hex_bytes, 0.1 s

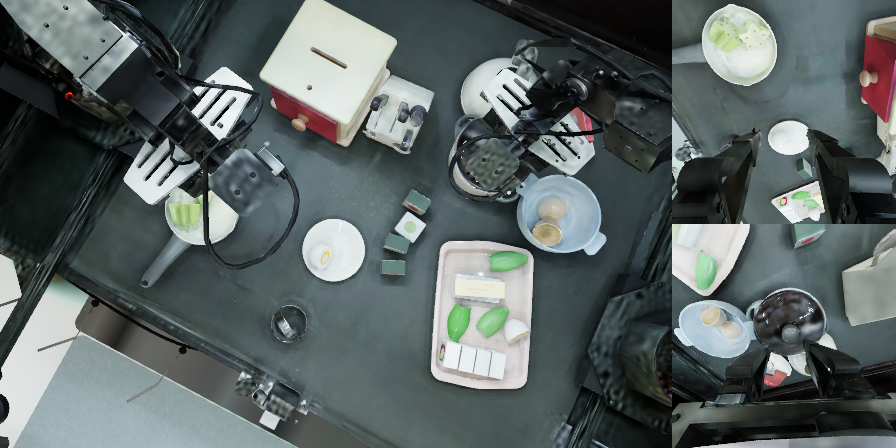R 251 612 188, 1 100 -2, -68 2 74, 48. L -134 520 132, 14 98 -11, 64 0 77, 40. Camera 717, 0 99 12, 100 0 0

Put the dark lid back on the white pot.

8027FA7248008008003278008008008008008005A0
